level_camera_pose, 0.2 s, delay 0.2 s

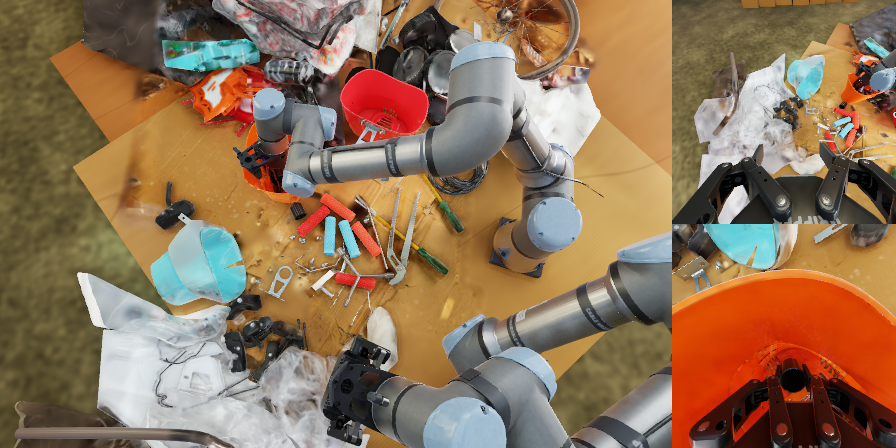R -170 1172 499, -4 97 -24, -67 15 73, 37. L -1 779 -22, -46 87 16, 36 2 93, 88. Camera 1213, 0 95 31, 100 0 0
R458793375496597476433515573037 L500695245454587516536502593088

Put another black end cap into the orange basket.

R458793375496597476433515573000
